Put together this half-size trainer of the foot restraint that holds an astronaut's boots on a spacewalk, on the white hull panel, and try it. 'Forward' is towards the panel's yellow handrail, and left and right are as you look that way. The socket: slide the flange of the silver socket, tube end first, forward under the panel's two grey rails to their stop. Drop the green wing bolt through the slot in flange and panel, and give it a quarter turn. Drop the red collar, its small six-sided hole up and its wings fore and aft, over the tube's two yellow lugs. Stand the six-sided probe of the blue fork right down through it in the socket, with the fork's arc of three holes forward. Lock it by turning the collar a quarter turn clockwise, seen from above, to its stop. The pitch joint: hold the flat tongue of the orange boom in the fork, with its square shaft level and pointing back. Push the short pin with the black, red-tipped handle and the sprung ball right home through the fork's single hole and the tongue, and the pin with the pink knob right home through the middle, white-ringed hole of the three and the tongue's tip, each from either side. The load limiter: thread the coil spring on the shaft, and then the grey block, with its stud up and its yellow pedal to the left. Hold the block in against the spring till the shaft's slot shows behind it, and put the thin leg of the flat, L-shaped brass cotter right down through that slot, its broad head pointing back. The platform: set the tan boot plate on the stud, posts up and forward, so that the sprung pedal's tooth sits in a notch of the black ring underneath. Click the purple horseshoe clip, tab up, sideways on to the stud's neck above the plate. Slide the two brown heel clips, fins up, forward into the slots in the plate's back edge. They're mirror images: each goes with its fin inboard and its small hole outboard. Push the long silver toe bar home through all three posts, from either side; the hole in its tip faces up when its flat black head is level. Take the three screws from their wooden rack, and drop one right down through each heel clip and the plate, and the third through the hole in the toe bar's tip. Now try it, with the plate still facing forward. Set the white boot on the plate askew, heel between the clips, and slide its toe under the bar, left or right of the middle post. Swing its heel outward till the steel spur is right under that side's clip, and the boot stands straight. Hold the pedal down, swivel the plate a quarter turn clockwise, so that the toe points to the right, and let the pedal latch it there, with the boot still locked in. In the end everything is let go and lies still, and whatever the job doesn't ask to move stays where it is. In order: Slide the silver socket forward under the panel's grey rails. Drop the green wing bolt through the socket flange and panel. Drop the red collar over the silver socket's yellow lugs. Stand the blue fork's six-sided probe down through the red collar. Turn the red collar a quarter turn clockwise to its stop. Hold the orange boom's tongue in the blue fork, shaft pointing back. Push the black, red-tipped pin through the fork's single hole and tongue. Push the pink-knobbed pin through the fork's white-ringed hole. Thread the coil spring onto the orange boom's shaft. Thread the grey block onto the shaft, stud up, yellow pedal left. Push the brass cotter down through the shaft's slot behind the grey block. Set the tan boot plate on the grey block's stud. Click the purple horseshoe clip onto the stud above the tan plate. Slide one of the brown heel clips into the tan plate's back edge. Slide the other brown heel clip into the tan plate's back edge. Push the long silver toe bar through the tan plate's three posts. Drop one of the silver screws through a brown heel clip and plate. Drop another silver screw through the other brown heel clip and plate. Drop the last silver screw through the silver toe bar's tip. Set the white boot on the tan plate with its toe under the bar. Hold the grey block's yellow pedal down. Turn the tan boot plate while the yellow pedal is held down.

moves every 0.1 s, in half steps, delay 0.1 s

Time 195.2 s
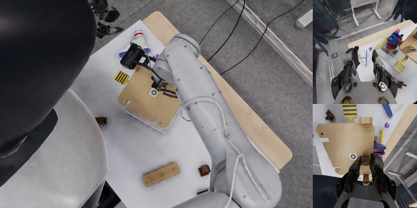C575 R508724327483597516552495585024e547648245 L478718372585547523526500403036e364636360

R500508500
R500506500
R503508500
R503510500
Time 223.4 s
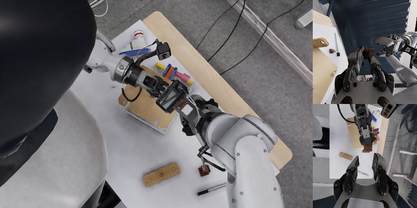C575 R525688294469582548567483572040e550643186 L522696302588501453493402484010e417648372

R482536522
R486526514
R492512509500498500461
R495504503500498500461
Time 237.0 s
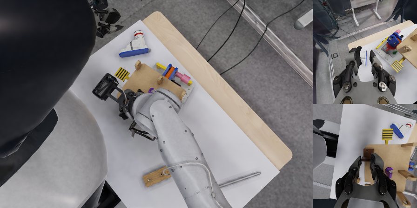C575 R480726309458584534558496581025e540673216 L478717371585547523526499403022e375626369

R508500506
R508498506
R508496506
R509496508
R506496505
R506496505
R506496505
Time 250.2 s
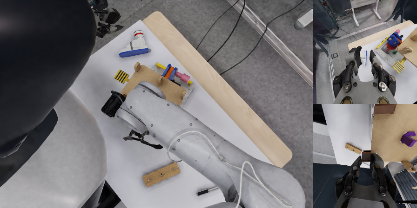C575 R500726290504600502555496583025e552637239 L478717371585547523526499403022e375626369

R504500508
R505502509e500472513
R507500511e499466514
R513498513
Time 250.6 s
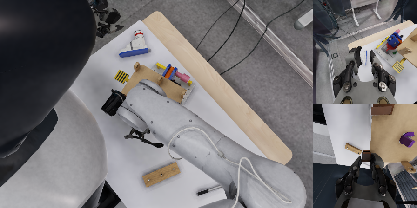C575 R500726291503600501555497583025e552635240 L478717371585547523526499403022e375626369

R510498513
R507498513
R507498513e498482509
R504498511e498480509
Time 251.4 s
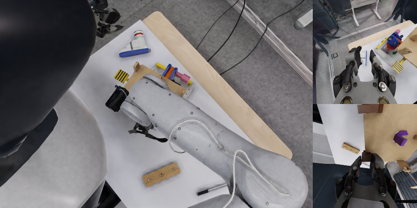C575 R503726294504600501555497583025e552630243 L478717371585547523526499403022e375626369

R504498511
R502498507e500488503
R502498507e500488503
R503498505
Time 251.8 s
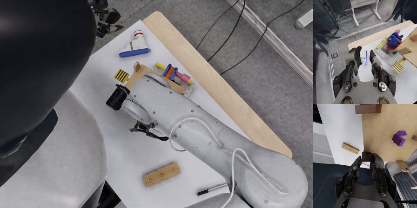C575 R503726294503600501555497584025e551630243 L478717371585547523526499403022e375626369

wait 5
R499500502
R498500499
R498500499502500501514
R498500499502500501514
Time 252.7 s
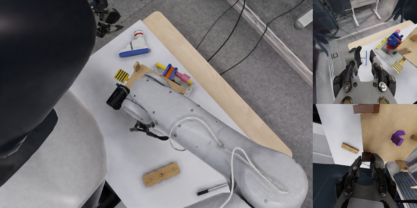C575 R503726295503600502555496583026e551629244 L478717371585547523526499403022e375626369

R500500497500500500511
hold
hold
hold
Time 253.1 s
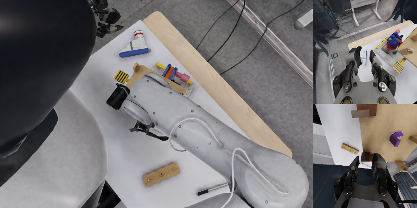C575 R503726295503600503555496583037e552629243 L478717371585547523526499403022e375626369

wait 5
R501494498
R500488500
R500472500
R501458498502504501500
R513472487502520501500
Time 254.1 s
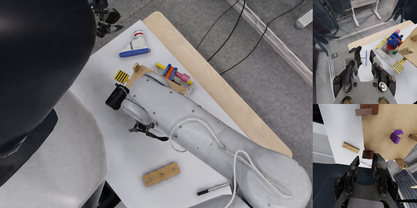C575 R503723294503600502556497583037e552628242 L478717371585547523526499403022e375626369

R526492475502536501500
R538524453500554500500
R548546438499568502500e520526431
R549560429499574504505
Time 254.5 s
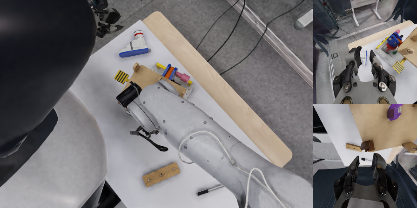C575 R510724286504600502582496556037e555629231 L478717371585547523526499403022e375626369

R552562429500576503505
R551564428499576504500
R549562429499578504500
R554564430500578503500e489554396
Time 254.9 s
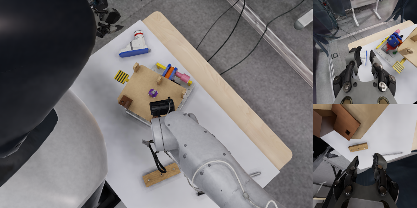C575 R520735274503600501599497511041e557636216 L478717371585547523526499403022e375626369

R554564430500578503500e479554396
R554564428500580503500
R555562429500578503500
R556562427499578502500
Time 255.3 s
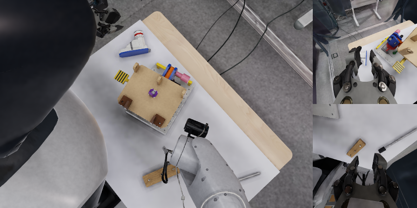C575 R530747261501600501590499456041e553645197 L478717371585547523526499403022e375626369

R558564428499578502500
R557564430499576502500
R554564430499574502500
R540560445497556500500e469530465
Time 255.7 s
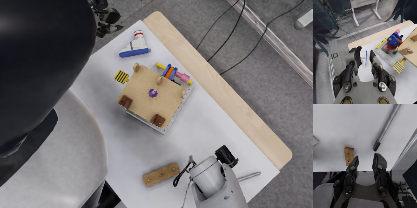C575 R541760248499600501553501415041e547650185 L478717371585547523526499403022e375626369

R531554458498538499500e477530481
R514538480500520500500
R505524491500506500500
R502510504
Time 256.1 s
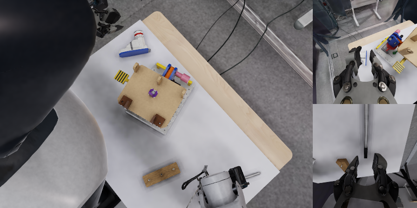C575 R546769241499600500532500405041e543654181 L478717371585547523526499403022e375626369

R503504503
R505502504
R505500504
hold
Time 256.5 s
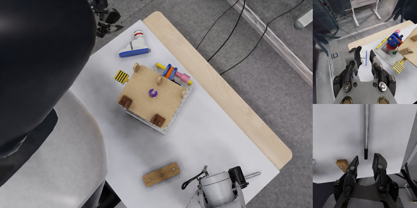C575 R546770241499600500532500405041e543655181 L478717371585547523526499403022e375626369

hold
R502508501
R502516501
R500532500
R500542500
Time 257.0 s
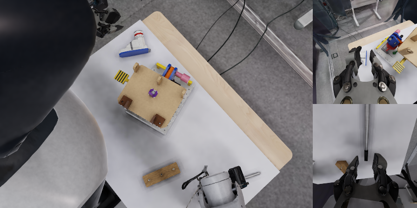C575 R546772241500600501532501405041e543656182 L478717371585547523526499403022e375626369

R497536497
R497526497
R498514499498502499460
R498506499498502499460
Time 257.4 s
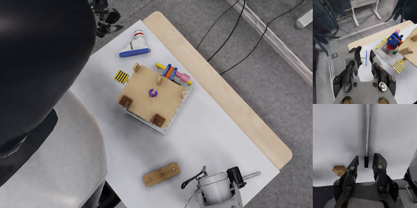C575 R546778241500600500531501405035e543659184 L478717371585547523526499403022e375626369

R499502502500500500473
R500502500500500500490
R500502500500500500490
R500502500500500500490
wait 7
R500500500
R500500500500500500532
R499500502500500500532
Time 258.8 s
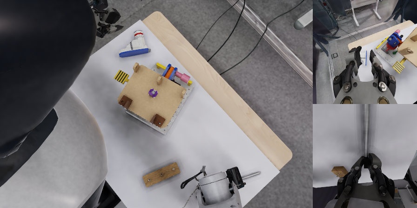C575 R546778241500600500531500405015e542660185 L478717371585547523526499403022e375626369

R500500500500500500524
R500502500500500500506
R498502499
R498502499
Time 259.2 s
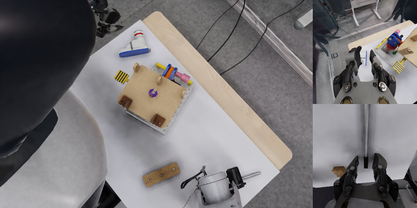C575 R546778241500600500531500405041e542660184 L478717371585547523526499403022e375626369

R498500499
R498500499
R497502500
R500502500
hold
R500492500
R500484500
R503468500
R503456500
R504462501
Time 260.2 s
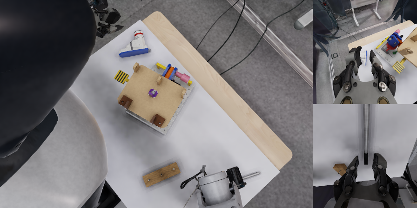C575 R546774241500600500531500405041e543658183 L478717371585547523526499403022e375626369

R502472501
R501486498
R500494500
hold
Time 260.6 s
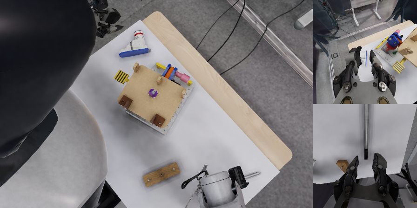C575 R546769241500600500531500405041e543655181 L478717371585547523526499403022e375626369

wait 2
R498498499502500494493
R497498500504500488493
R487500494510500472487
R479500491515500456491
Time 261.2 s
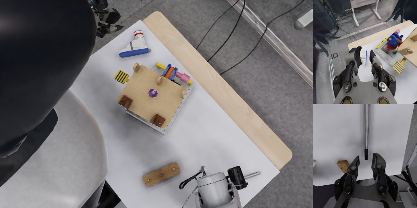C575 R547769242509600503531500405034e542656179 L478717371585547523526499403022e375626369

R460502483517500447495
R454504483519500441500
R453506485519500441500
R450510485520500444500
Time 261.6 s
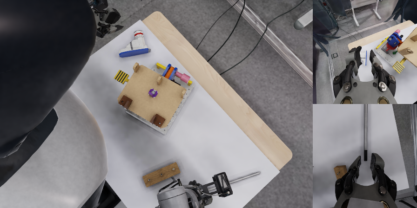C575 R545767241550585517531501405028e533662173 L478717371585547523526499403022e375626369

R465520489512500463500
R484526495506500479500
R505516504504500488500
R504512501
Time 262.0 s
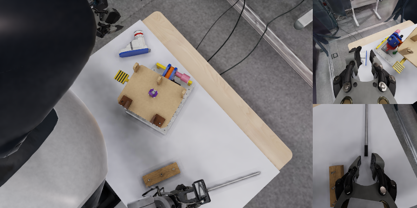C575 R541770239569568523531501405028e524672174 L478717371585547523526499403022e375626369

R503504503
hold
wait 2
R503506503
R506508502
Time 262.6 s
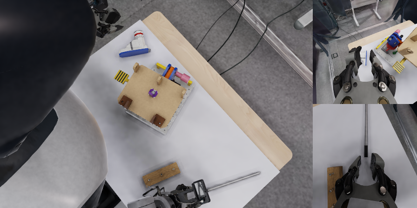C575 R542771240570568524531501405028e523673174 L478717371585547523526499403022e375626369

R515514504
R521522506
R519518505
R512512504
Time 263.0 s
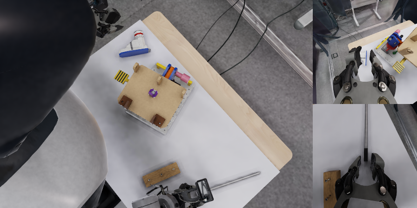C575 R545774241570567524531501405028e524674176 L478717371585547523526499403022e375626369

R503506503497500500473
R500502500497500500473
R497500500500500500486
R497500500502500501490
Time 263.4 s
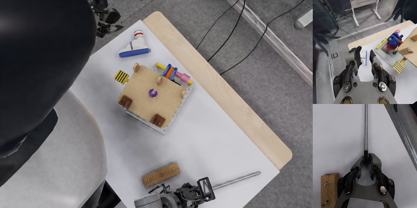C575 R546775241570568523531500405011e524675177 L478717371585547523526499403022e375626369

R497500500502500501490
R498500499500500500490
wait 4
R498494499
R500488500
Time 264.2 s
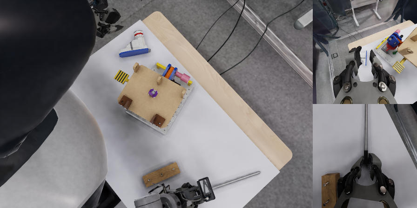C575 R546775241570568523531501405011e524674177 L478717371585547523526499403022e375626369

R505470504499496494490
R511454506500494490490
R519446518499480476490
R527446527496468463490
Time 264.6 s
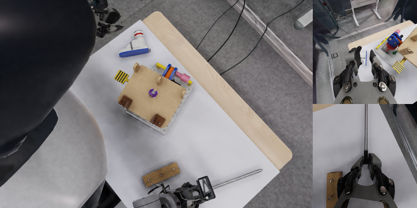C575 R547768243572564526535498407011e525673176 L478717371585547523526499403022e375626369

R532452534495462455490
R538454536495458449490
R537454537493456448490
R537454537493456448490
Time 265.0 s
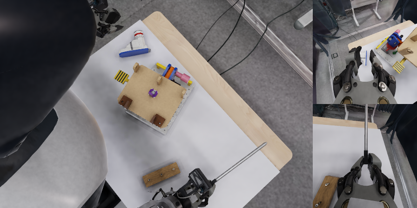C575 R554757251579536550559476423011e528671178 L478717371585547523526499403022e375626369

R538452539496456448490
R538452539494456447490
R538452539494456447490
R538452539494456447490
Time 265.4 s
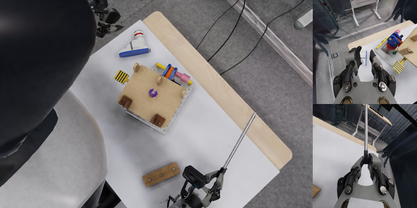C575 R559748258569513571567453443011e532670181 L478717371585547523526499403022e375626369

R539450537494456447490
R539450537494456447490e518486512
R541450538494456447490e517488511
R548454533494460447490
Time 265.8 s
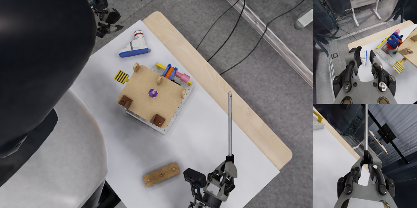C575 R564738267542494590559426468011e537667185 L478717371585547523526499403022e375626369

R546450535496458445490
R540450540497456446490
R538450541496456448490
R537452543494456447490e519496541
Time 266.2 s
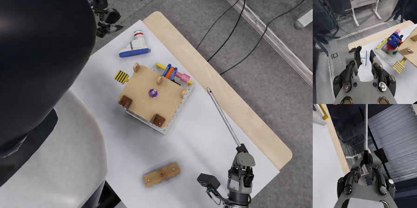C575 R571729274508488599535407486011e541665191 L478717371585547523526499403022e375626369

R536452542496458448490e513502547
R541448541499462450490
R523460539500470462490
R508470538500480472490
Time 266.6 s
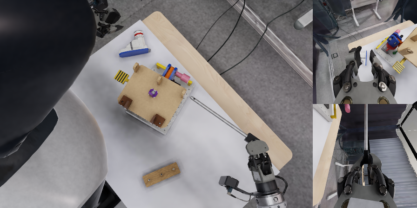C575 R577720282472496596500400495011e545664200 L478717371585547523526499403022e375626369

R491486527499488486490
R492490517
R492496507e496502489
Re495506491
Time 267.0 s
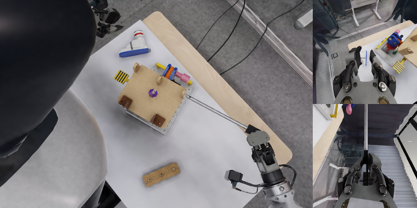C575 R575719285466499594494400496011e547663203 L478717371585547523526499403022e375626369

R507494501
R504498501
hold
hold
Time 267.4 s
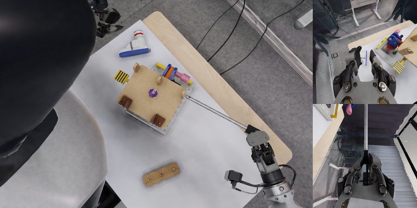C575 R575718285466498594494400496011e546663202 L478717371585547523526499403022e375626369

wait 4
R499498502502500501490
R496498502503500503490
R496500502503500503490
R496502502502500504490
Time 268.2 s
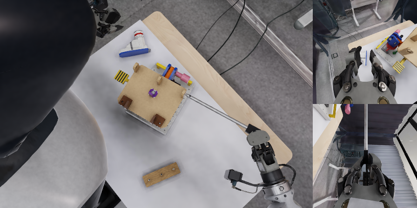C575 R575718286467497594495400495011e546664203 L478717371585547523526499403022e375626369

hold
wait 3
R503500500500500497490
R503500500497502495490
R502500501497502495490
